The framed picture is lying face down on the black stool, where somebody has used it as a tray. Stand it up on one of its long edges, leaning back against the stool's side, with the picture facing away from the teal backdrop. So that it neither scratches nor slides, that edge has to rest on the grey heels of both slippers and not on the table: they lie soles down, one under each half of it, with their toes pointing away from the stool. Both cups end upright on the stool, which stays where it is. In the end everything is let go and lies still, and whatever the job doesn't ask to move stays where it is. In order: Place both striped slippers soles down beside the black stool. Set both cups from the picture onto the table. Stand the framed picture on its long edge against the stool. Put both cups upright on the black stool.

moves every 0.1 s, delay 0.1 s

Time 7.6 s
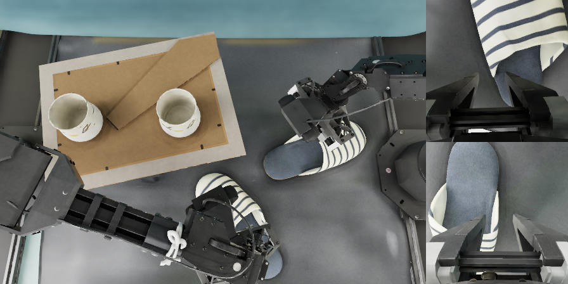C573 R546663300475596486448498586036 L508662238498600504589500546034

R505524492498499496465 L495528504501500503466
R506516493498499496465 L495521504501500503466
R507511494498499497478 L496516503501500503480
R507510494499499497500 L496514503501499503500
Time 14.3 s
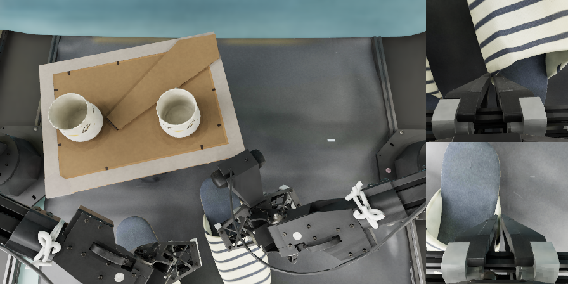C573 R515656256488597522590501544002 L472652235499600500402499482001

R485502473501516500499 L467511509496519503500
R484502474501516500499 L467512509496518503500
R484503475501516500499 L467513509496518503500
R485509479501515501499 L469521513497517504500
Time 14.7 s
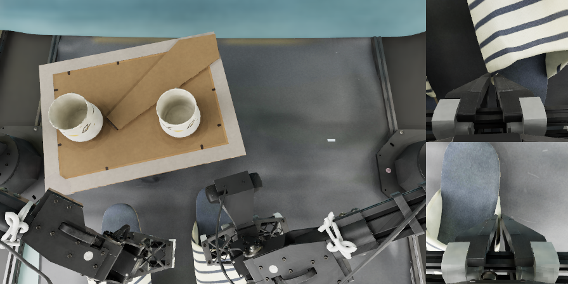C573 R511658248494597525597500523002 L461653238497600496400497508001

R487515483501514501499 L470528516497516504500
R491512489501508501499 L480525513498509504500
R494513495501503501499 L488526511499503504500
R495515499 L493529508500500504500
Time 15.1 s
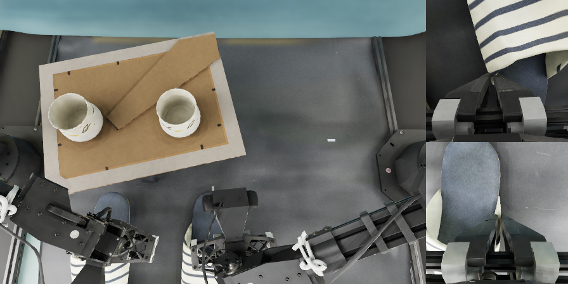C573 R508664244498597526600499510002 L453659242495600493403496523001

R496513499 L494528507501499504500
R497508500 L493526505501499505500
R499505499502499501521 L495519504501499504522
R500505500502499500521 L495515503501499504522
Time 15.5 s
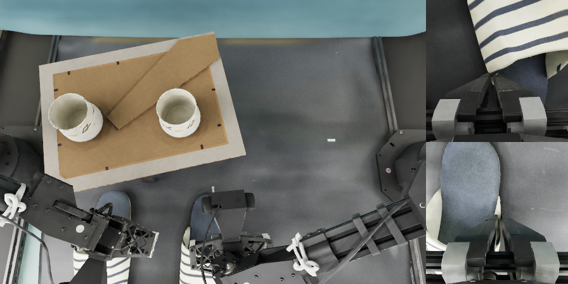C573 R507667244497597525600501510005 L453663243495600493403496523003

R500504500502499500515 L496513503501499504516
L496513503501499504500
L496513503501499504500
L496513503501499504500
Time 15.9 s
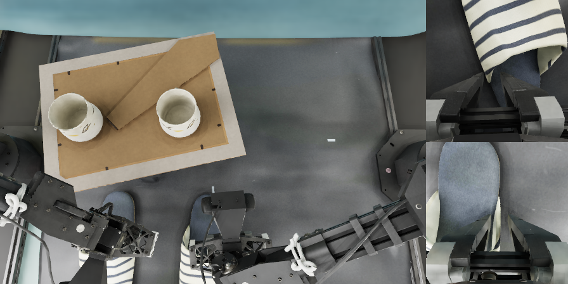C573 R507668244497597525600501509022 L453664244494600493403496523021

L497509502500499503500
R501490498 L499494501
R502480494 L501479501
R502462493499498501500 L505457502500499499500
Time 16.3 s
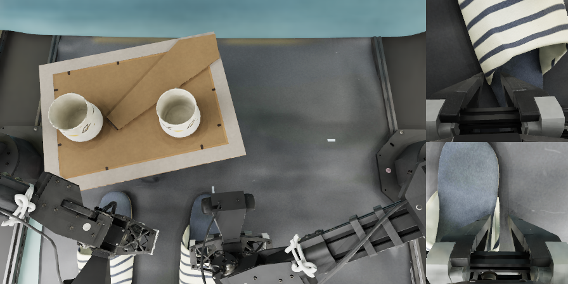C573 R507667244498596527600500510022 L451665244491599494403492522021

R501445492498497502500 L511440503499496496500
R496436506497490504500 L513434509499489495500
R493436520497485505500 L512435514499482496500
R491440531497482506500 L512438517499479496500
